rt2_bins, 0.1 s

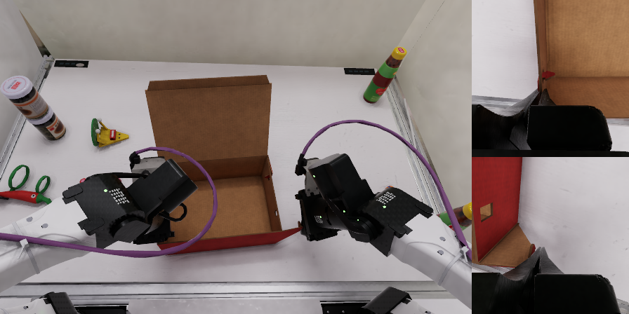R 186 -171 77, 34 25 -90, 28 -95 -16, 0. L 175 139 100, 37 4 -93, 10 -100 0, 5. Camera -1 5 702, 51 -4 -86, -2 -100 4

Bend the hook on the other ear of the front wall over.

0 128 128 128 128 128 127 255 128 128 128 128 128 128 255
